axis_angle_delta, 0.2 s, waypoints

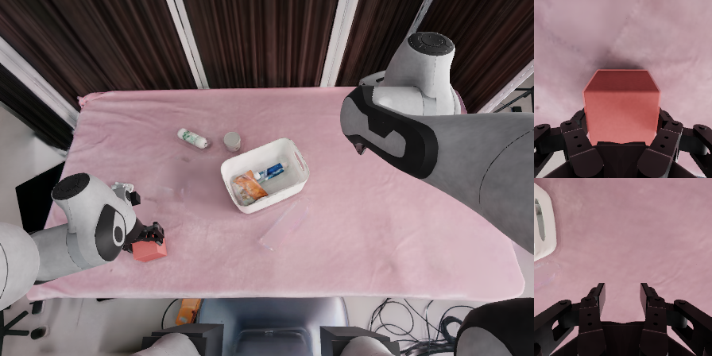R 533 -265 202, 0 0 -100, 41 -91 0, 40. L 294 350 59, -17 -5 -99, 30 -95 -1, 67. Camera 154 -23 866, 40 4 -92, 1 -100 -3

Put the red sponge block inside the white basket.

right position: 0.0 0.0 0.0
left position: 0.2 0.1 0.2; rotation: 0.02 -0.02 -1.00 0.4; gripper: 2.6
